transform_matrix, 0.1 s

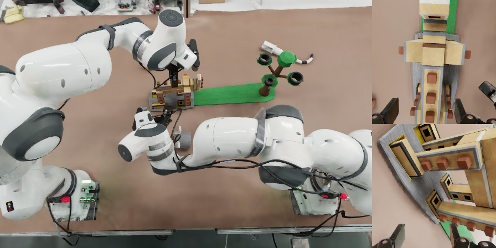R 305 87 86, 66 -40 -63, 54 -34 77, 60. L 428 80 197, 3 8 -100, -99 -14 -4, 71. Camera -94 18 1032, 35 1 -94, -1 -100 -1
right matrix: 0.525 0.537 0.660 0.305 0.851 -0.338 -0.402 0.087 0.007 0.773 -0.635 0.086; gripper: 0.060
left matrix: 0.143 -0.989 0.025 0.428 -0.987 -0.141 0.083 0.080 -0.078 -0.037 -0.996 0.197; gripper: 0.071

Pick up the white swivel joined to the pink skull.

right matrix: 0.525 0.537 0.660 0.305 0.851 -0.338 -0.402 0.087 0.007 0.773 -0.634 0.086
left matrix: 0.403 -0.915 0.019 0.483 -0.913 -0.400 0.081 0.119 -0.066 -0.050 -0.997 0.217; gripper: 0.086
